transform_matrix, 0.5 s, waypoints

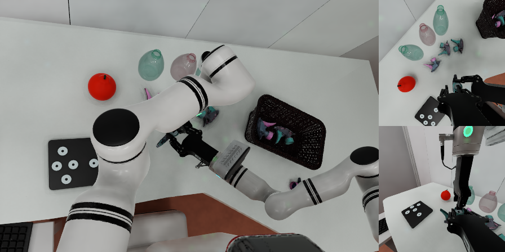R 332 -27 139, 66 60 -45, 67 -74 0, 31. L 352 -10 161, 0 1 -100, -75 -66 0, 33. Camera 158 207 861, 24 -35 -91, -10 -94 34
right matrix: 0.339 0.668 0.663 0.332 0.299 -0.745 0.597 -0.027 0.892 -0.004 -0.452 0.139; gripper: 0.031
left matrix: 0.664 -0.748 0.000 0.352 -0.747 -0.664 0.007 -0.010 -0.005 -0.004 -1.000 0.161; gripper: 0.033

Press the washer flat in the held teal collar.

right matrix: 0.338 0.668 0.663 0.333 0.300 -0.744 0.597 -0.027 0.892 -0.003 -0.452 0.139; gripper: 0.000
left matrix: 0.667 -0.745 -0.004 0.351 -0.745 -0.667 0.000 -0.011 -0.003 0.003 -1.000 0.146; gripper: 0.032
